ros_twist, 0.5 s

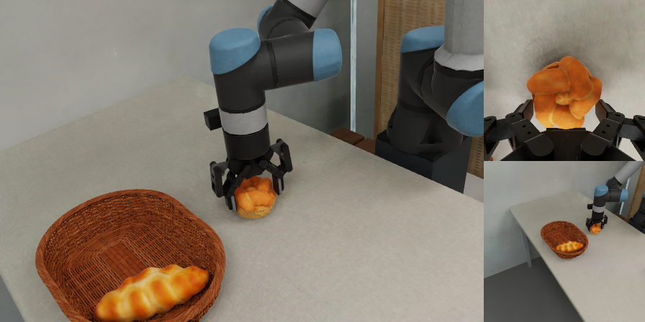R 403 -71 33, -1 0 -100, -96 27 1, 81. Camera 794 488 571, -46 -69 -56, -78 62 -12

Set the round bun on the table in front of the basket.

twist: {linear: {x: 0.005, y: 0.018, z: 0.115}, angular: {x: 0.00, y: 0.00, z: 0.00}}
gripper: {position: 0.085}
